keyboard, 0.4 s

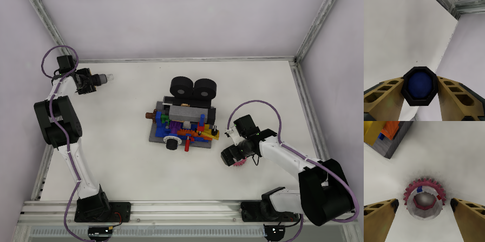R 203 930 382, -13 96 23, 87 0 49, 92. L -432 885 717, 7 77 63, -23 -60 76, 50. Camera 966, -2 87 49, 100 2 0

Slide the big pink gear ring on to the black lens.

R> f1 x3 L> w1 x42
